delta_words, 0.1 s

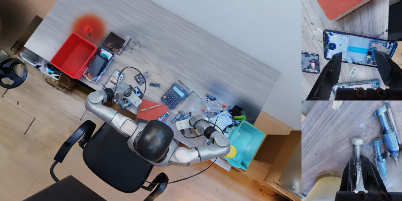R 209 1203 41, -20 98 -6, -24 1 97, 8. L -120 1178 197, 9 99 -10, -68 -1 -73, 55. Camera 1218, 0 99 15, 100 0 0

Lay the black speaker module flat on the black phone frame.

R right 0 close 7 L right 13 up 4 away 11 ccw 4 tipright 1 close 1
